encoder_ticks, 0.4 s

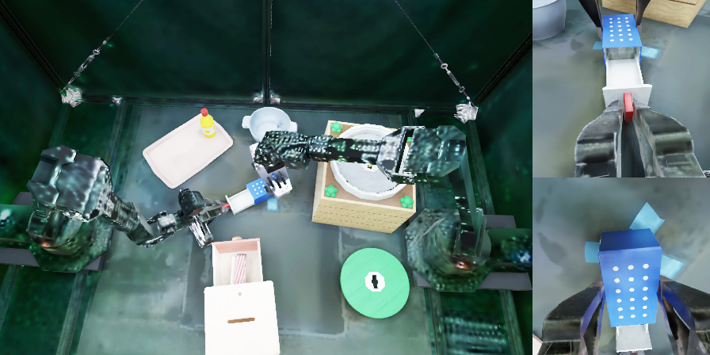R joints -21 31 -5 0 63 131, 150 -18 35, 0 0 -100, -86 -51 1, 47. L joints -5 29 59 -37 -70 1, 83 95 20, 48 -81 -34, -86 -51 0, 7. Camera -232 -27 927, 41 2 -91, 5 -100 1
1815,2396,1997,2053,2764,3539,47,1988,2382,2719,1622,1256,2062,7

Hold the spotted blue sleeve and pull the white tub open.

1814,2398,1999,2053,2763,3539,5,1949,2375,2750,1586,1238,2048,0
